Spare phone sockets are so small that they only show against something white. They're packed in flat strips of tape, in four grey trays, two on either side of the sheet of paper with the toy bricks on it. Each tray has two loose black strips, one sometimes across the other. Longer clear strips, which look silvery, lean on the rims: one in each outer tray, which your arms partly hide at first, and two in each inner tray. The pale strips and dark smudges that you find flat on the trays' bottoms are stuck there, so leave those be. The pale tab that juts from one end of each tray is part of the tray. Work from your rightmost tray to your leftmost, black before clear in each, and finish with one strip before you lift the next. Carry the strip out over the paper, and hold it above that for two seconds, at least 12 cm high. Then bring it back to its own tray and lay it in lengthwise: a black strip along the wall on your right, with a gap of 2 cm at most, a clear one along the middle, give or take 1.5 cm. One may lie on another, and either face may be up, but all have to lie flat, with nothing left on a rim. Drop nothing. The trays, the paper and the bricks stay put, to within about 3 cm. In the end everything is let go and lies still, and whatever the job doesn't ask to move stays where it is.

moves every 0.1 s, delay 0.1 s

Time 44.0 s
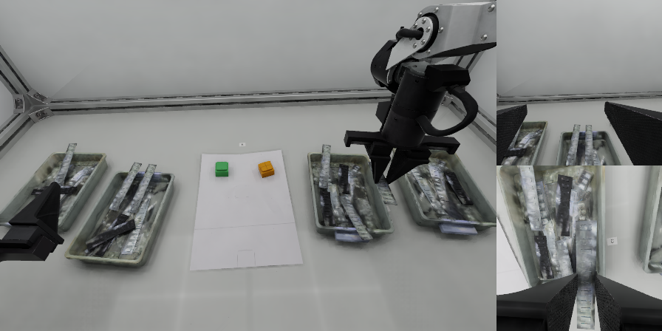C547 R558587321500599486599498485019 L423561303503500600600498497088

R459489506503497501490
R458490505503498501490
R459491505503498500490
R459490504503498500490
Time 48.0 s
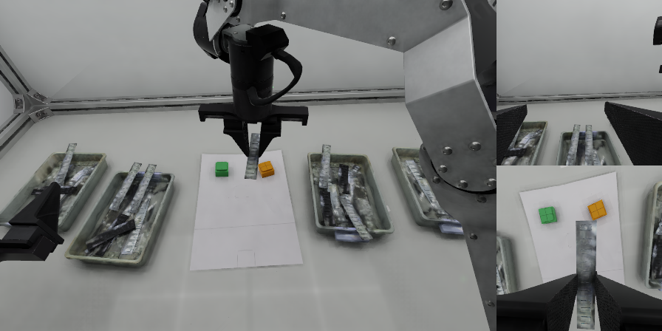C547 R501575328502600500599498489019 L423561303503500600600498497088

hold
hold
hold
hold
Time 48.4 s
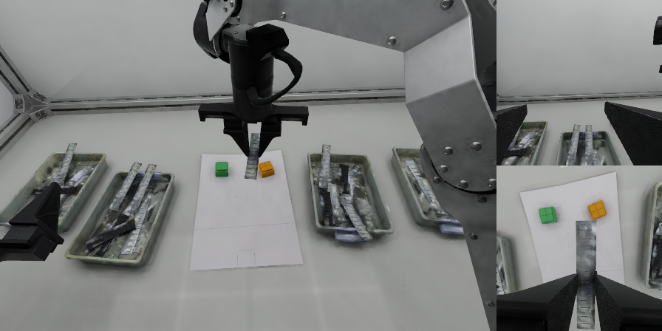C547 R501575328502600500599498489019 L423561303503500600600498497088

hold
hold
hold
hold
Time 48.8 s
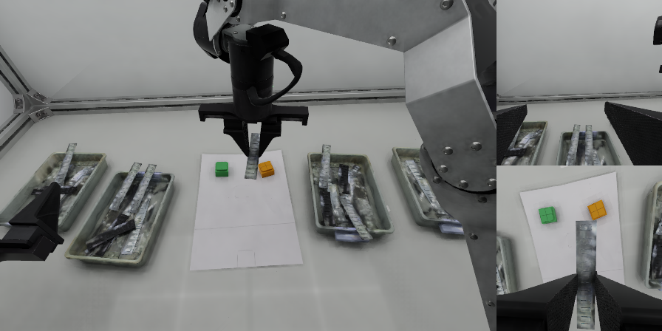C547 R501575328502600500599498489019 L423561303503500600600498497088

hold
R514502501
R528505502
R538505503
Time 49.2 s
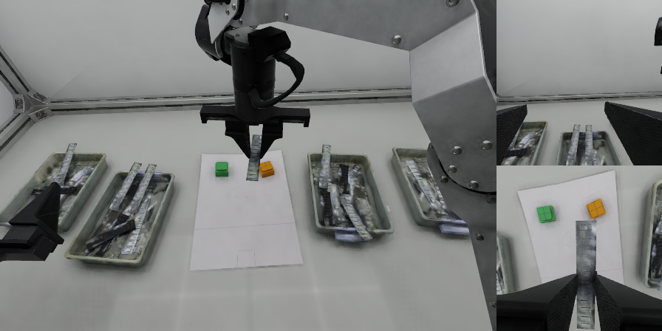C547 R503576328502600500599498490019 L423561303503500600600498497088

R541504503
R540504502
R539505502
R539505503
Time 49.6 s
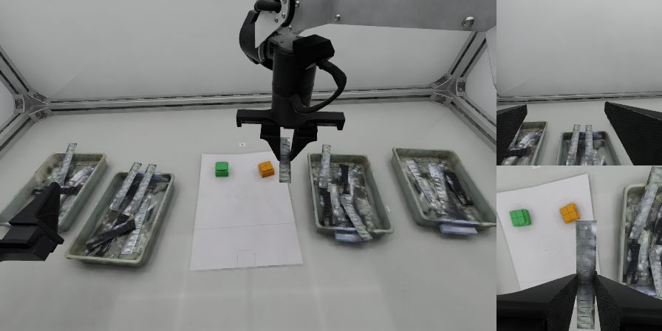C547 R517579329502600500599498490019 L423561303503500600600498497088

R539505503
R539505503
R540505502
R540506502
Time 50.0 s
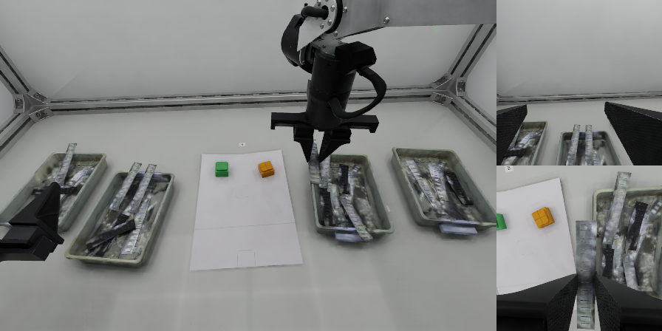C547 R531581330502600500599498490019 L423561303503500600600498497088

R540506502
R539506503
R539506503
R540506503
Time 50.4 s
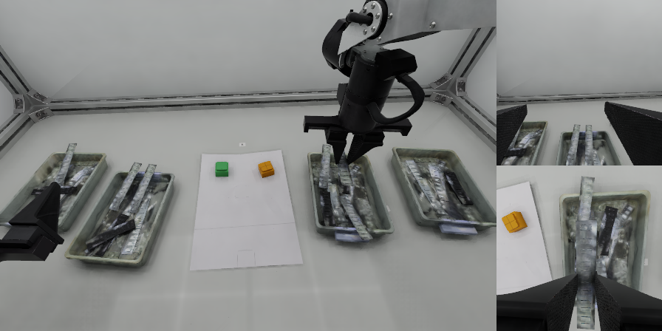C547 R545584330502600500599498490019 L423561303503500600600498497088

R540506502
R540506502
R539507502
R539507502
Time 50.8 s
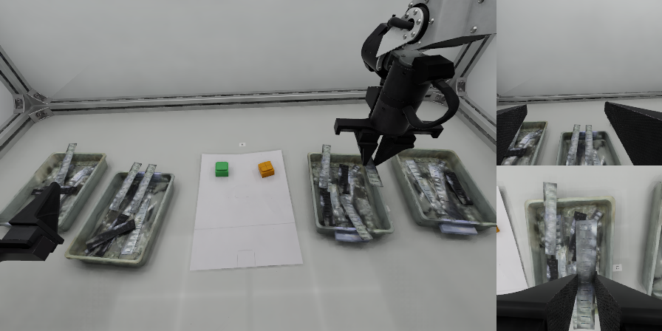C547 R559586331502600500599498490019 L423561303503500600600498497088

R539507502
R540507502
R540508502
R540509501
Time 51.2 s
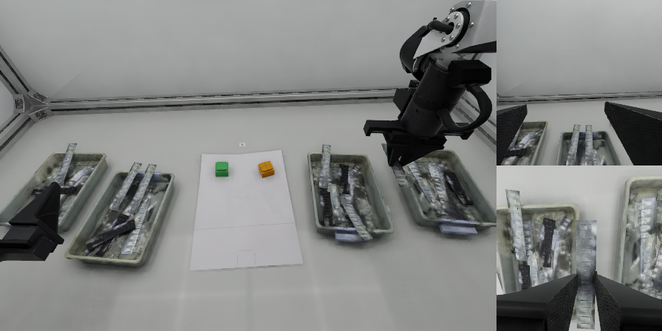C547 R573588332502600501599499490019 L423561303503500600600498497088

R539510501
R539509502
R540509502
R540509503
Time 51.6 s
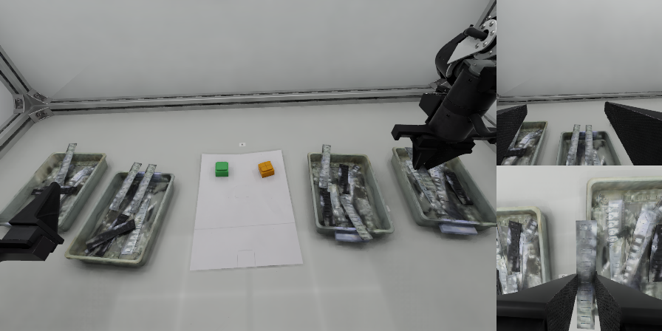C547 R587591333501600500599499490019 L423561303503500600600498497088

R540510503
R532517503
R523521502
R515521500
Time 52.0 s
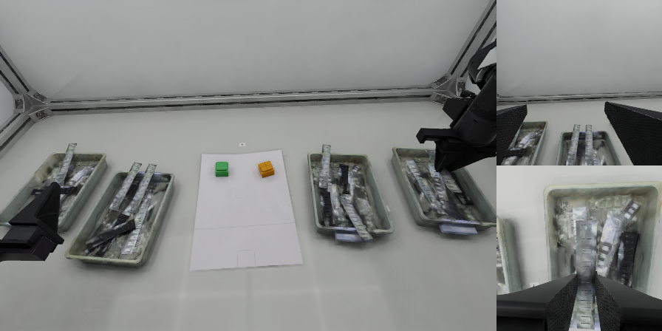C547 R599595334502600501599498488019 L423561303503500600600498497088

R508520499
R503518499
R502516498
R502513498
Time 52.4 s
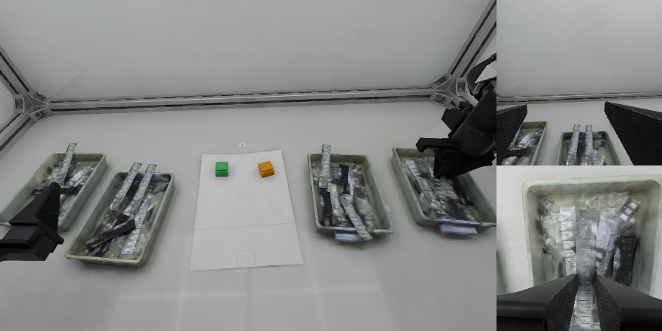C547 R602601334502600501599498488019 L423561303503500600600498497088

R502511499
R501510499
R501510499
R501509499
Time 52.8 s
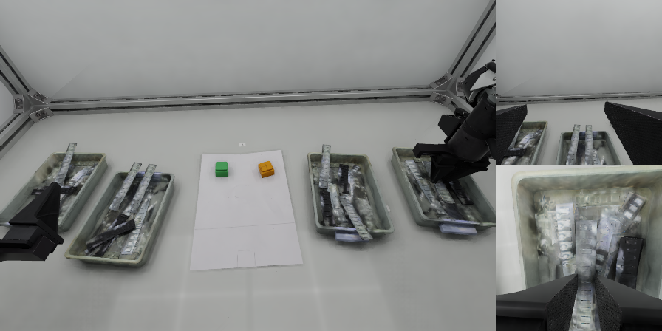C547 R602605334502600501599499488019 L423561303503500600600498497088

R501507499
R501506499
R501504500500500501514
R501503499500500501511
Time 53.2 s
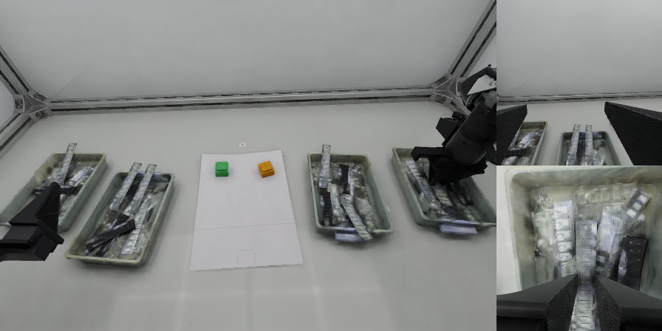C547 R602606334501600501599499488020 L423561303503500600600498497088

R502502499500500500507
R502502500
hold
hold
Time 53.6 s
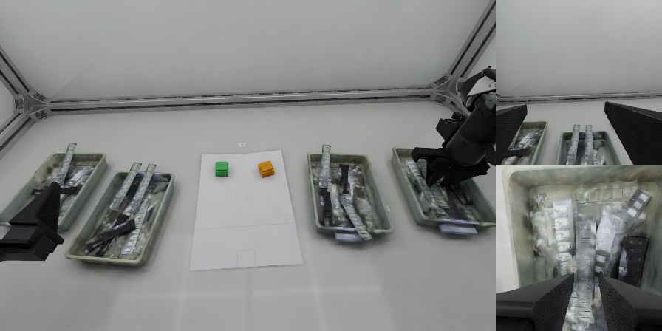C547 R602607334501600501599499488029 L423561303503500600600498497088

hold
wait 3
R500490500
R500481500
R493467500502499500512
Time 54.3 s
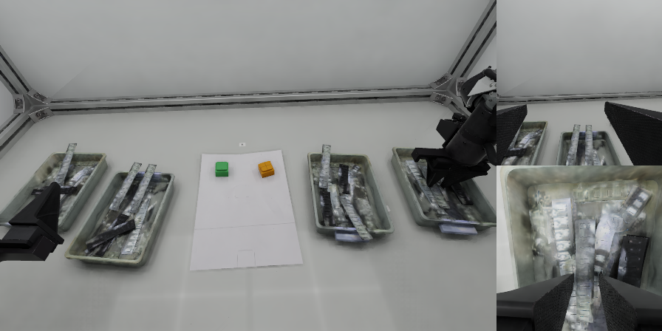C547 R602606334501600500599499488029 L423561303503500600600498497088

R487456500504499499512
R477464499505499499517
R468476499505498499511
R463487495504498500516
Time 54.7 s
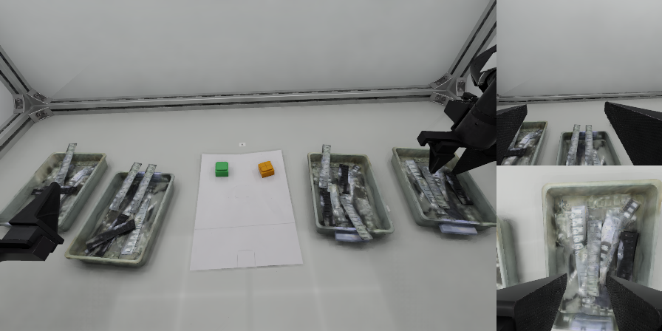C547 R597594333502600503599498489047 L423561303503500600600498497088

R462490494503498500511
R463489494503498500515
R463489495504497500510
R463489495504497500515
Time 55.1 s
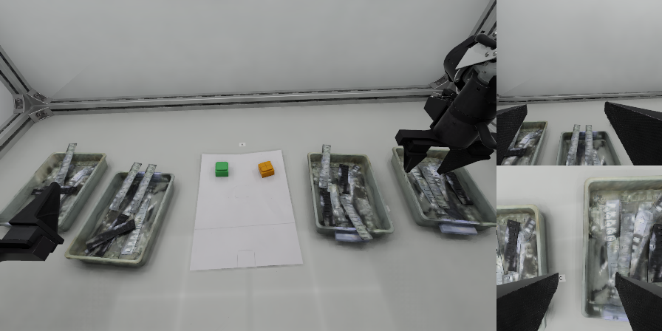C547 R584591331502600507600499491066 L423561303503500600600498497088

R463489494503498500511
R463489494503498500515
R464490494504498499510
R464490493504497499506
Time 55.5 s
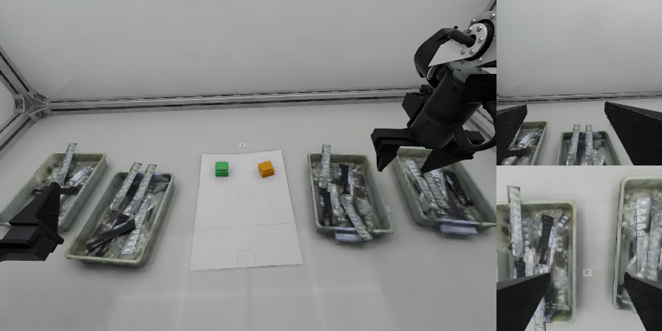C547 R571588329502599511600499492084 L423561303503500600600498497088

R463490493503497500500
R466491494503498500500
R471492494503498500500
R476494494
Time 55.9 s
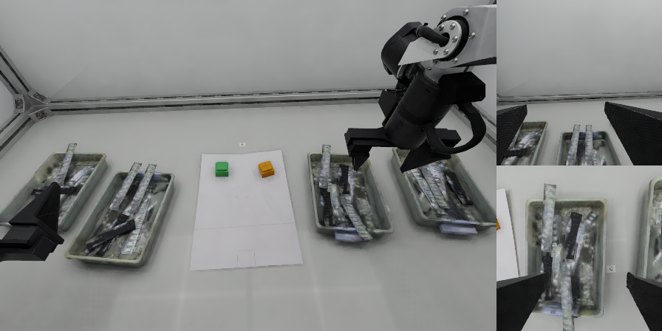C547 R559585327502599515600499494087 L423561303503500600600498497088

R486495496
R488496497
R489496497501500500500
R488496497
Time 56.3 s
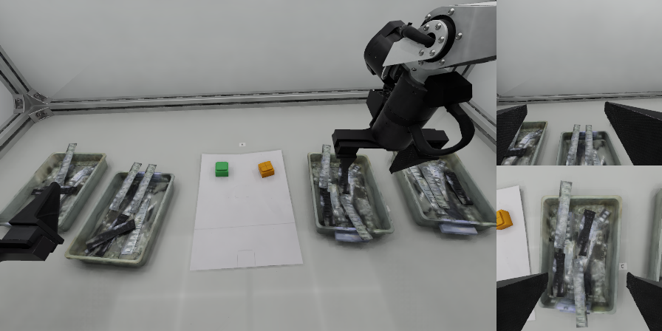C547 R553584326502599516600499495087 L423561303503500600600498497088

R490496498502499500500
R490496498
R491496498
R491496498
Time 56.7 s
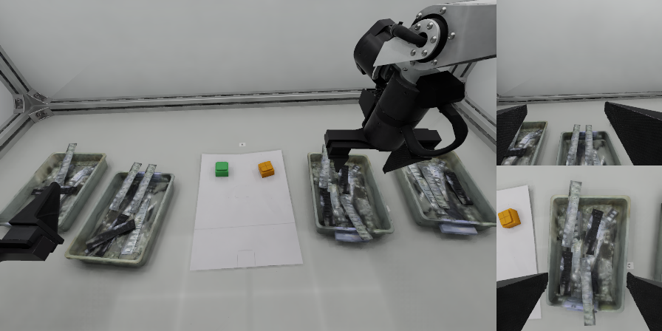C547 R550583325501599517600499496087 L423561303503500600600498497088

R492496498
R495497499
R498498499
R499498500
